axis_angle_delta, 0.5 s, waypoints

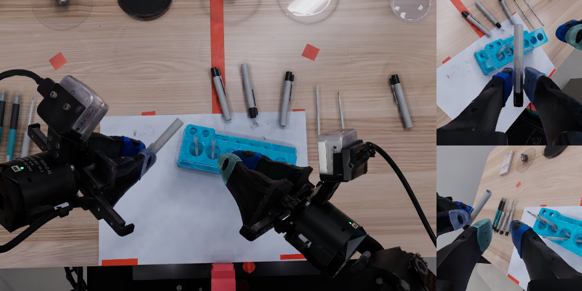R 211 -9 179, 65 70 -30, 26 -58 -77, 18. L 219 80 185, 30 -70 -65, -63 -65 42, 9. Camera 157 8 698, 13 -1 -99, -3 -100 0

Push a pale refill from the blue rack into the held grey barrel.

right position: -0.6 -2.5 -3.0; rotation: -0.42 -0.74 0.52 34.6; gripper: 1.7
left position: 0.0 0.0 0.0; rotation: -0.10 0.88 0.46 0.1; gripper: 0.0
